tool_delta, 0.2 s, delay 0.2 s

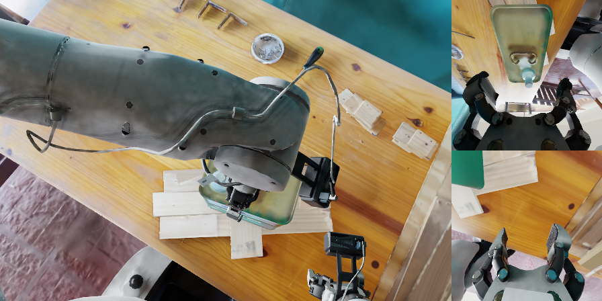R 222 782 -67, 4 94 34, 99 0 -13, 85. L 35 586 105, -1 100 -1, -34 -2 -94, 120. Camera 878, 0 97 26, 100 0 0

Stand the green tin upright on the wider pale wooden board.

R500500500500500500501 L487493470502501500500
